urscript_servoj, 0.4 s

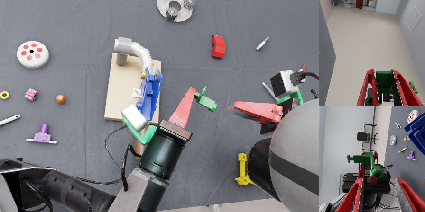R joints 23 120 -18 -84 -35 146, 264 -48 336, 33 93 -18, 11 -23 -97, 33. L joints 12 153 -17 142 85 -152, 291 40 334, 85 -50 14, -6 18 98, 17. Camera 153 198 700, 31 -25 -92, -10 -97 24
servoj([0.4088, 2.0900, -0.3208, -1.4693, -0.6023, 2.5497]) # right
rq_move(162) # right
servoj([0.2115, 2.6638, -0.2951, 2.4784, 1.4801, -2.6481]) # left
rq_move(209) # left

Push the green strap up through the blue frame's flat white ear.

servoj([0.4333, 2.1084, -0.3281, -1.4334, -0.5919, 2.5750]) # right
rq_move(160) # right
rq_move(255) # left
